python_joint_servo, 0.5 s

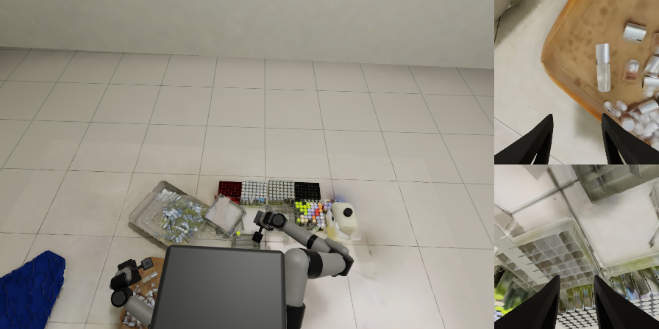R joints -28 46 -58 -112 -69 -9 -73, 408 -107 133, 24 -10 -97, 40 92 0, 31. L joints 43 6 73 -123 -35 -32 -91, 141 486 122, 30 0 -96, -83 -49 -26, 45. Camera -159 -18 1471, 57 2 -82, 5 -100 2
right.servo_j([-0.483, 0.796, -1.004, -1.946, -1.202, -0.162, -1.267])
right.gripper.move(0.031)
left.servo_j([0.755, 0.099, 1.273, -2.149, -0.618, -0.550, -1.585])
left.gripper.move(0.045)

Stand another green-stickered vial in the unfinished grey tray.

right.servo_j([-0.407, 0.880, -0.873, -1.981, -1.105, 0.093, -1.347])
right.gripper.move(0.032)
left.servo_j([0.775, 0.117, 1.264, -2.156, -0.605, -0.533, -1.572])
left.gripper.move(0.044)
